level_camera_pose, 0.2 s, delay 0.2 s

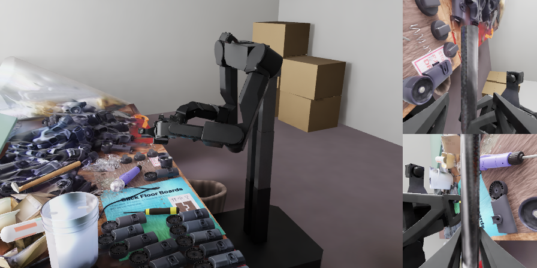R -162 616 1663, -44 44 -78, 5 88 47, 22. L -203 606 1648, -23 45 86, 3 -88 47, 56. Base. Camera 796, 0 34 94, 100 0 0
R459654666456544422505588547022 L449651662477545586503412547056 B500500500

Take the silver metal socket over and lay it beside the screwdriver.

R460654666456544422505588547000 L449652664477545586503412546058
